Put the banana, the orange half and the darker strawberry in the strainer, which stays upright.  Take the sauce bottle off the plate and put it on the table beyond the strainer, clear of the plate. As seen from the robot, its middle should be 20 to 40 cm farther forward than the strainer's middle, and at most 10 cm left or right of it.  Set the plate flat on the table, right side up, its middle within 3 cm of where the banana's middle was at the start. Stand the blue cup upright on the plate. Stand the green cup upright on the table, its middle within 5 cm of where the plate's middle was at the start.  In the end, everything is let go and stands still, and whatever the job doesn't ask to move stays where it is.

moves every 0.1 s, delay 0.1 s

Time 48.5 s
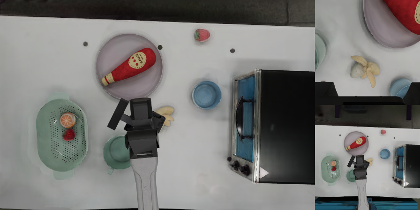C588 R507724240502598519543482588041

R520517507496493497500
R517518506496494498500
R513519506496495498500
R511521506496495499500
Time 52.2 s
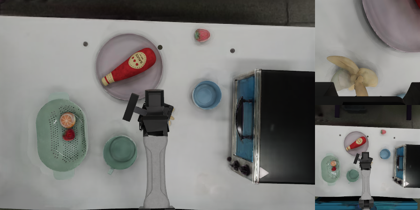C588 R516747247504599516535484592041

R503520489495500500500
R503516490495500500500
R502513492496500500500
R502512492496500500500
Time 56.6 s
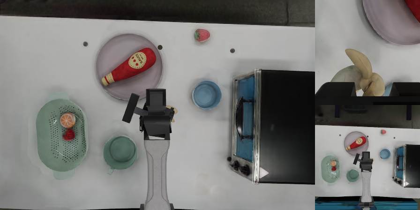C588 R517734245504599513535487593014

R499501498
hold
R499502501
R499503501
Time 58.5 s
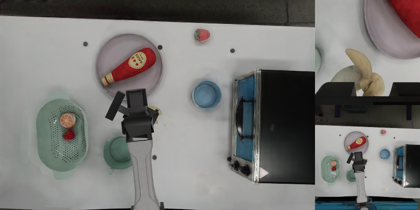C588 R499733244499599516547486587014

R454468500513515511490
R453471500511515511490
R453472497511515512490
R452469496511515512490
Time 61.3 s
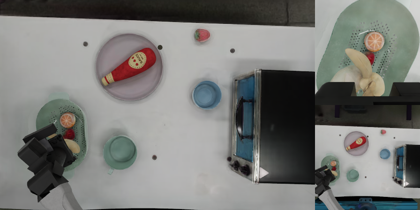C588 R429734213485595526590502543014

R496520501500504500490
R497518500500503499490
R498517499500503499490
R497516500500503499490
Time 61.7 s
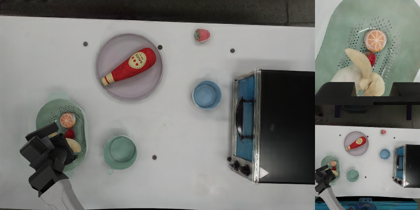C588 R428739213487596525591502542014

R497516499500503499490
R498516499500503499490
R498516499500503499490
R498515499499503499490
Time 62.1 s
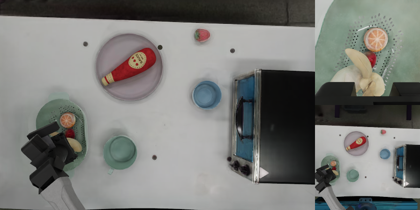C588 R428742213488596524591501542014

R498512499500503500490
R498509499
R497505500501503501490
R497504500501503501490
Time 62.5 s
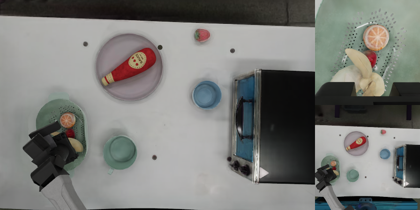C588 R429744213489597522591501542014

R497503500501503501490
R497503500501503501490
R498503500
R498502499
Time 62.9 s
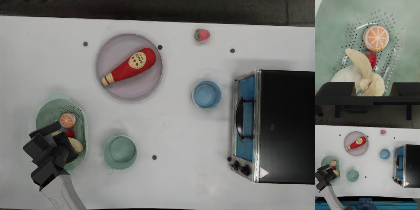C588 R428745213489597523591501540014

hold
hold
hold
hold
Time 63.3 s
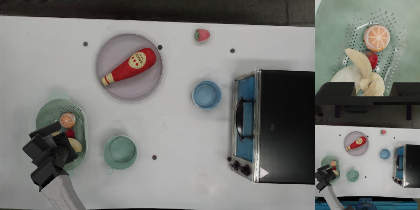C588 R428745213489597523592501540014

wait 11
R501499500500500500519
R501499500500500500519
R501499500500500500518
hold
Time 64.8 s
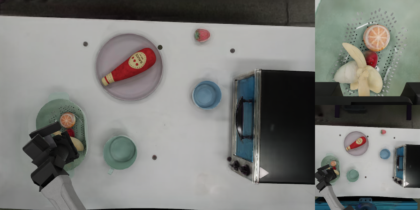C588 R428746213489597523592501539033

hold
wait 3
R503488497499500499500
R505477494
R504463495500501500500
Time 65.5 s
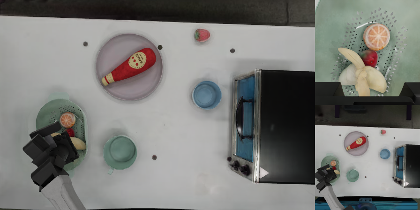C588 R429746212490597522592500539032

R500449500503502503500
R499437509507506508500
R501432514510510511500
R506443514510513511505
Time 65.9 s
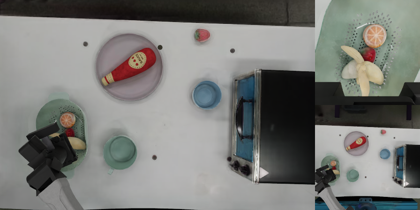C588 R428735212488596524593502538032

R511456517509515511505
R514469518507515510500
R515479518506515509500
R519486520507517510500
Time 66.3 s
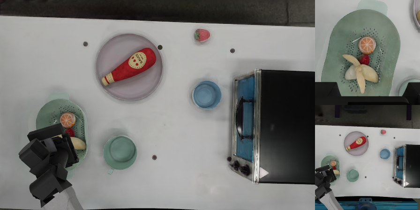C588 R433725216484593532596508525037

R523486523508520512500
R527485526509523513500
R527482531511525515500
R526484532512525515500
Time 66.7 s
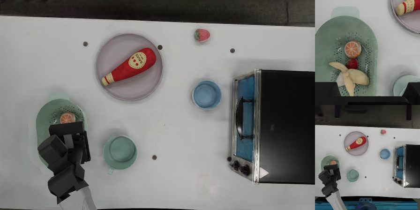C588 R443726220485591538599514506037

R525486531512525515500
R525489531511525515500
R525490531511525515500
R526490531511525514500
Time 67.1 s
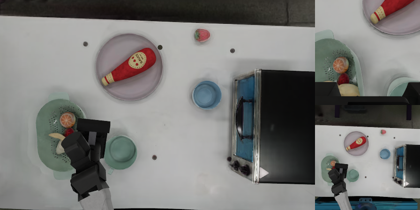C588 R453727226486587546595524482037

R527490530511525514500
R527490530512525514500
R528491530512525514500
R528491531512525514500
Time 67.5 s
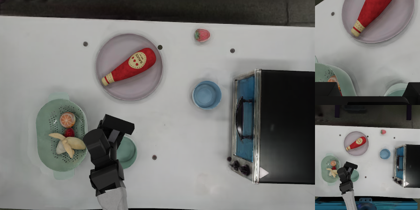C588 R463730231491584554586534462037

R528491532512525514500
R529491532512525513500
R530492531512526513500
R531493531512526513500
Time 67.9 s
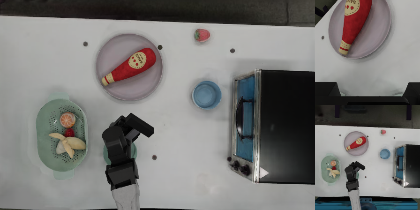C588 R473734237497580560570544444037

R532494531512526513500
R532497532512525513500
R532500533511525513500
R530507531509523511500
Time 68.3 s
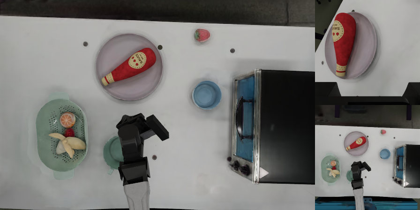C588 R483735244504575566550556433037

R526514527507520510500
R522522521504517508500
R514521513502511505500
R510520511501508504500
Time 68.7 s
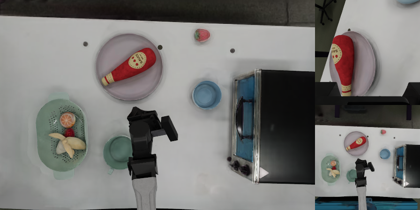C588 R490738249510572568534562429037

R507517510501506503500
R507518510501506503500
R508520508500506502500
R509520507499506502500
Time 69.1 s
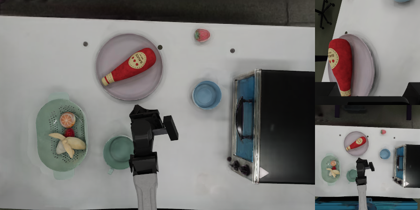C588 R490740251511571569530564429037

R509519506499505502500
R508519506499505502500
R508518506499505502500
R507516505499504501500
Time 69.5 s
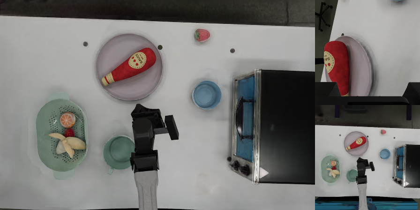C588 R492743252512572568528564428037

R506514504499503501500
R506511504
R506510504
R505510504
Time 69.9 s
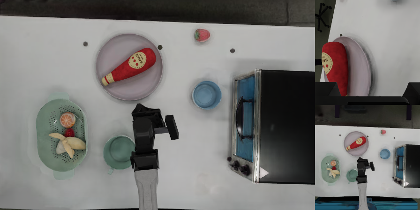C588 R492744252512572568527564428037

R505511504
R504509503
R503504502
R501499503
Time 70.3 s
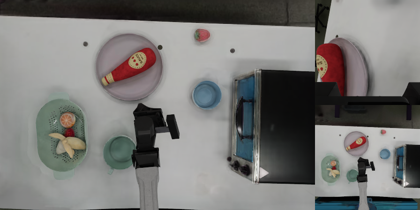C588 R493747252513574566525562426037

R500496503
R499497502
R500498501
R500498501
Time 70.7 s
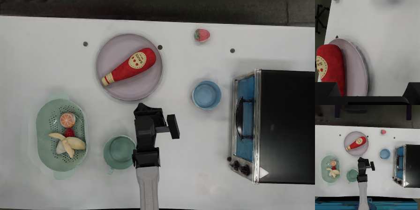C588 R493747253513573567525563427037

R499498501
R500498501
R500498501
R499498501
R499498501
R499498501
R499498501
R500498501
R500498501
R499498501
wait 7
R499505506
R498509512
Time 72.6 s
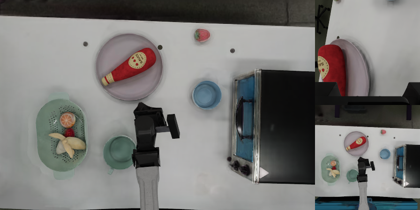C588 R493746253513572568525564427037

R497516518
R496523517
R497521511
R497518510
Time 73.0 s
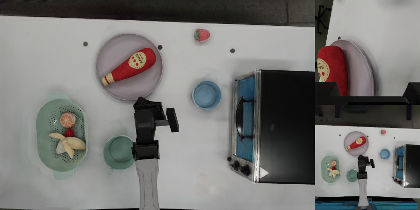C588 R493751259514573567525563426037

R497512512
R496510514
R496509510
R496510507
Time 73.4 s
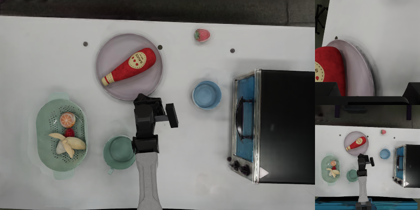C588 R493754262514573567525563426037

R495510506
R494510508
R494509508
R493509507
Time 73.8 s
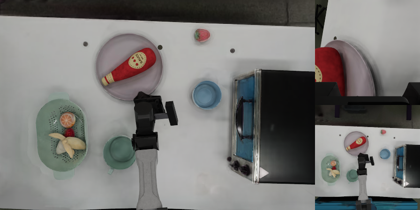C588 R493755264514573567525563426037

R493508506
R494508504
R495507503
R495506501
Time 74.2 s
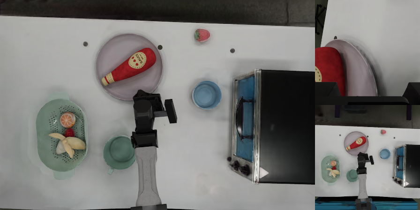C588 R492756265514573567525563426037

R495505501
R495505501
R495505501
R496504501
R497503501
hold
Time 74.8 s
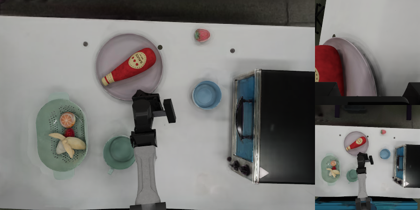C588 R491757266514573567525563426037

hold
hold
hold
R500501500500500500464
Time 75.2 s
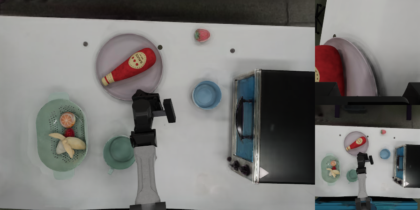C588 R491757266514573567525563427037

R500500500500500500464
R500500500501500500479
R500496500
R500494501
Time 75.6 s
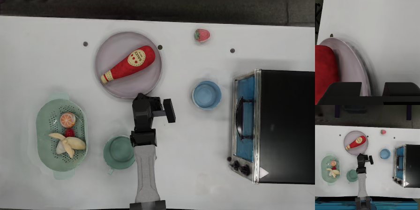C588 R491759265514573566525562426005

R500494501
R499483499504500501496
R499472498507499502496
R500463494509500503496
R500455492510500503496
R500455498510500503496
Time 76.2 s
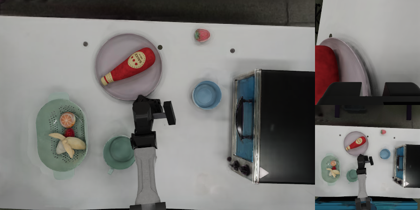C588 R491758262514574566525562426005

R499458506510499503496
R499463509510499503496
R499466509509500503495
R499466509509500503495
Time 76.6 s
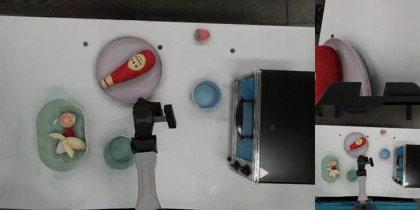C588 R492756261514573567525563426006

R500466509509500502495
R500468508509500502495
R499474508508500502495
R498485506505500502495
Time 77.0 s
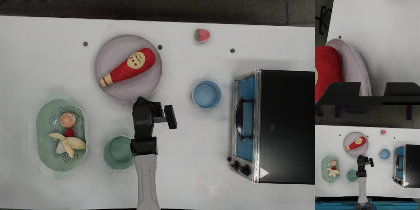C588 R491749263514569572524568431006

R498497503
R499506499
R499507498
R500507498
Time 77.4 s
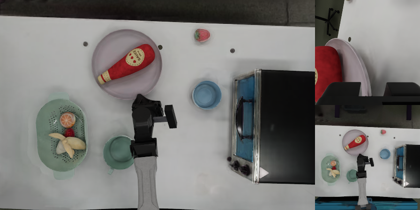C588 R491746264512566574523570433006

R500507498
R500507498
R500507498
R501507498
R501507498
R501507498
R501506498
R500506498
R500506498
R500506498
R500505499
R500505499
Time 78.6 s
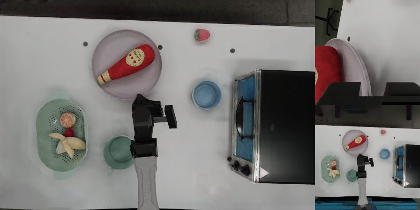C588 R491746263512567573523570432006

R500504499
R500504500
R500502500
hold
